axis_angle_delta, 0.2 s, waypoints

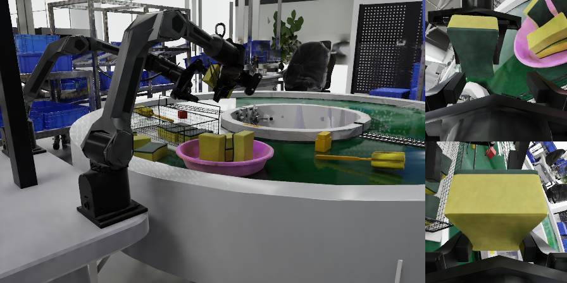R 513 -109 204, 55 72 -42, 62 -2 78, 51. L 478 -38 197, 27 -90 -34, -68 7 -73, 84. Camera -315 -960 327, 65 72 -25, 74 -67 0

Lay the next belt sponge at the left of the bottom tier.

right position: -0.9 0.8 -0.3; rotation: 0.69 0.53 0.49 5.1; gripper: 3.6
left position: -1.4 -0.3 3.9; rotation: -0.88 -0.25 -0.41 4.8; gripper: 8.5
